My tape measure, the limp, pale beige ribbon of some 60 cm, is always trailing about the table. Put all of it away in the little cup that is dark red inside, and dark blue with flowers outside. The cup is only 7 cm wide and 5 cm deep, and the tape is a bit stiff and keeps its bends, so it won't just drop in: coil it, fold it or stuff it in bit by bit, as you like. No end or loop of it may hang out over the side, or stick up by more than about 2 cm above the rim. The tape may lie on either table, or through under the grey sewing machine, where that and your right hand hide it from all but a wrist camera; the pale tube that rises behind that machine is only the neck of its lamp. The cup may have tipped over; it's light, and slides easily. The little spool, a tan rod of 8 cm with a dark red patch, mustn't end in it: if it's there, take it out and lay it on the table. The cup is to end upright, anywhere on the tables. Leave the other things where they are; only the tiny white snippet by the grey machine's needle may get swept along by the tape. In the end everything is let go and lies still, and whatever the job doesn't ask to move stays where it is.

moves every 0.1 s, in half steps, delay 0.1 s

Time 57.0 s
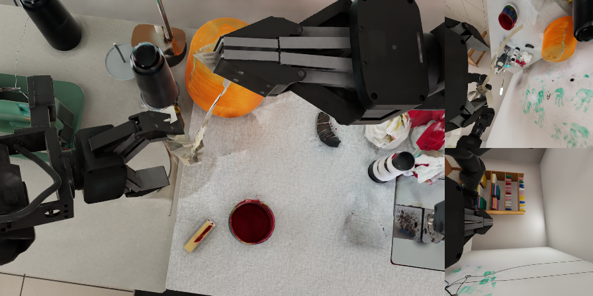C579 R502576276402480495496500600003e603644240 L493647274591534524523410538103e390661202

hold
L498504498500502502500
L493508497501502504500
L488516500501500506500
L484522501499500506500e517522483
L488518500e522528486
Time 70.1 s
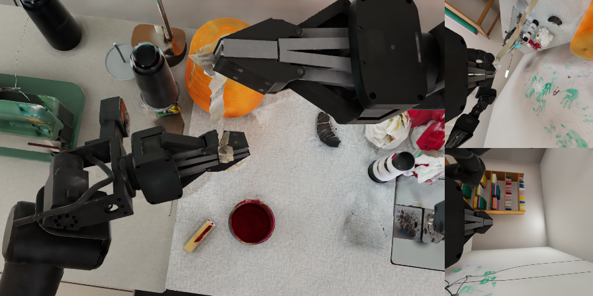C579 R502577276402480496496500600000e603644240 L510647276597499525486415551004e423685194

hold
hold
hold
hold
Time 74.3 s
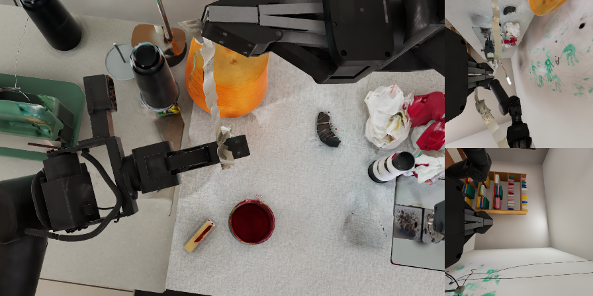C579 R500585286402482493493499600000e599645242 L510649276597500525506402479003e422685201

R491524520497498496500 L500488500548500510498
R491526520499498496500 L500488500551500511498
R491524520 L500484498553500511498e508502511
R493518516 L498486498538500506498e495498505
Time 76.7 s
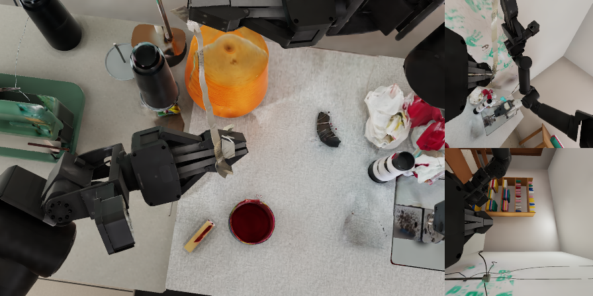C579 R495611302402488486486499599000e593649244 L509648277597499526521563426003e407677198

R497530505 L502494498549502512498
R495534507499498496500 L502496498555502515498
R495534507 L502498498551500513498
R497534505 L502496498553500513498e503502518
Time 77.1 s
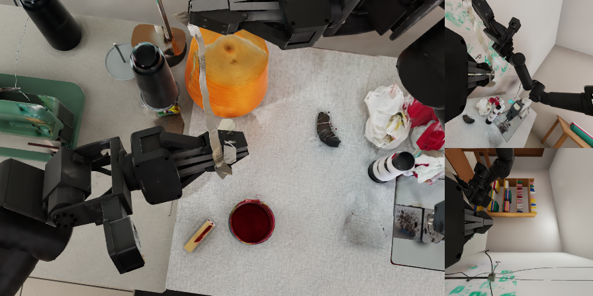C579 R495615303402490485485499599000e592649243 L509648276597499526514585450003e406676201

R496536503497498496500 L502496498557502514498
R498538500 L500492500559500514498
R498532500500496498500 L498492502549500512498
R498534498 L498492502551500513498
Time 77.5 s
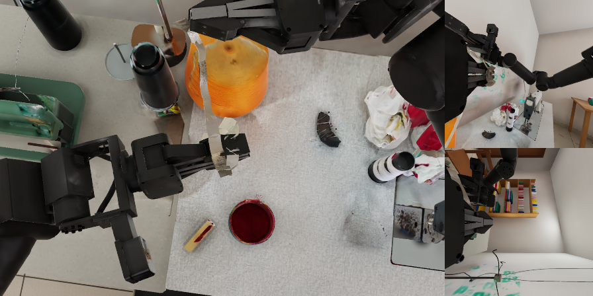C579 R495620303402491484484498599000e592651243 L510648276597499526505599487003e406676204

R498536498497498496500 L500494502560500516498
R497538496497498494500 L500492500564500515498
R500530498 L498492500546500510498
R502530498 L500490500549500512498
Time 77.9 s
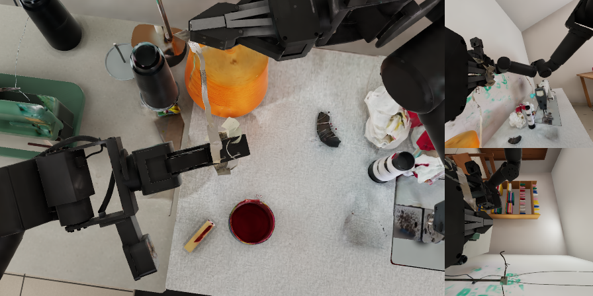C579 R494626303402493482482499598000e591652242 L509649276597499526494596527003e407676207

R503534495497498496500 L502490498562500516498
R503540493497496496500 L499486496568500517498
R501528496 L500486498544500511498
R501528494497498496500 L502488498546500510498
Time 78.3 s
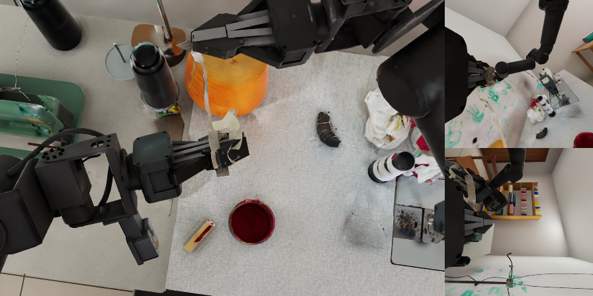C579 R495630302402494480480499598000e591654241 L509649277597500526484577562003e409677208

R503530491 L502492498564500515498
R504534489499498496500 L501490494568500517498
R503526491 L503490493540500509498
R503522491 L505494491538502510498
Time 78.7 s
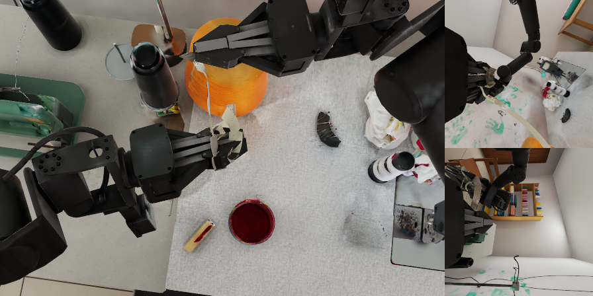C579 R495635300402495479479499598000e592655240 L509648277597499526477544587003e409678206

R502522487499498496500 L503496493551502513498
R502526487 L504496489551502513498
R502522489497498496500 L506496489544502511498
R503518491 L507498491528502507498
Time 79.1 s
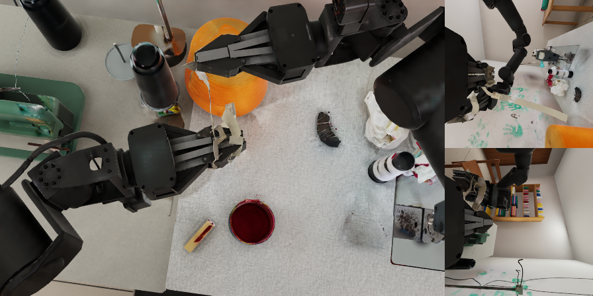C579 R496638298403496478478499598000e593656238 L509648277597499526474506596003e405676203

R503516491 L505498491525502506498
R502516489499498496500 L503494493534500508498
R502518489 L505498493536500508498
R503516491 L505496491532502507498
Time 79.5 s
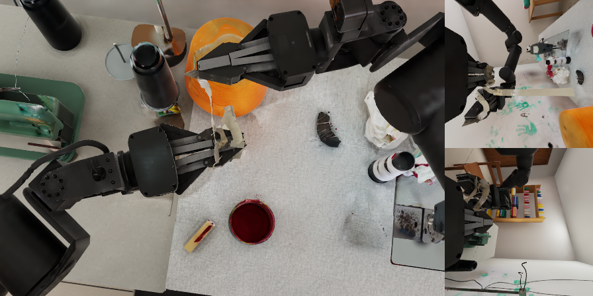C579 R496640296403497477477499597000e594657237 L509648277596499526474483595003e402673202

R503516493 L503498493528502507498e480484503
R503516493 L503498495528502507498e483484505
R501514494497498496500 L503498495523500504498
R501514492 L503498495523500504498
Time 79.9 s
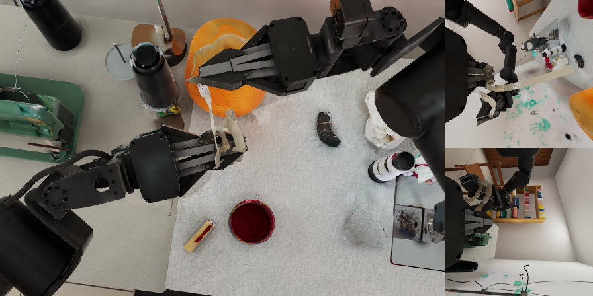C579 R497641295403498476477499597000e595657236 L509648277597499526476465591003e400671202

R501512492 L502498498525500506498
R503512491 L502498498528502507498
R503514491499498496500 L502498498528502507498e476476516
R503514491 L502496498530500507498e471470519
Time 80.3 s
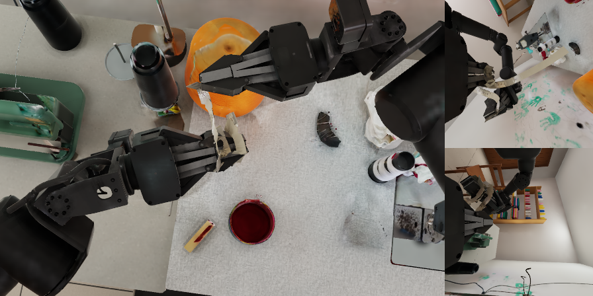C579 R497642294403499476476500597000e595658235 L509648276597499526478448582003e398670202

R503512491 L502496498530500507498
R503512491 L504494497530502507498
R501512494 L502494500521500504498e475470523
R502510498 L502492500508500501498e477472518
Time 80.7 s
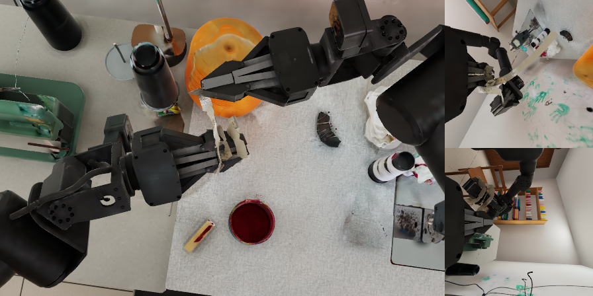C579 R497643292403499475475499597000e596658235 L509648277597499526481430569003e394665205

R500508500 L501496496
R500508500 L502494498
R500508500 L502494498
R500508498 L502494498
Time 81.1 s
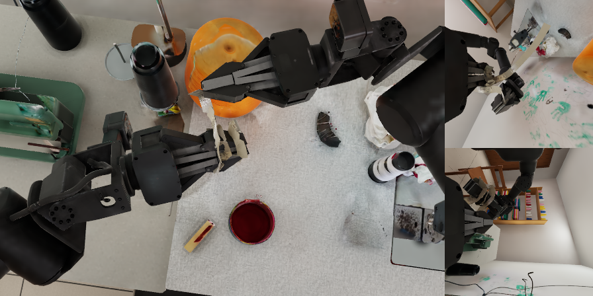C579 R497643292403499475475499597000e596658235 L509648276597500526482430569003e392663206

R500506500 L502494498
R500504500 L502494498
L502496498
hold
